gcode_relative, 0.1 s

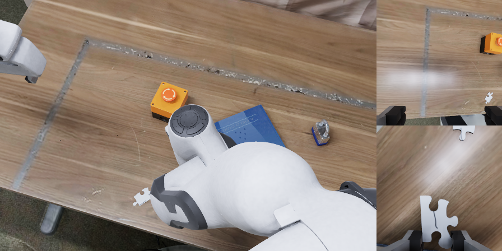R 429 64 59, 5 -9 -99, 73 68 -3, 26. L 458 465 280, 6 -19 -98, -1 -98 19, 78. Camera 71 8 1038, 43 11 -90, 24 -97 0

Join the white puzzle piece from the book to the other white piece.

T1 G91 G1 X-7.2 Y14.2 Z-4.6 A0.1 B-0.1 C0.3 S19.9
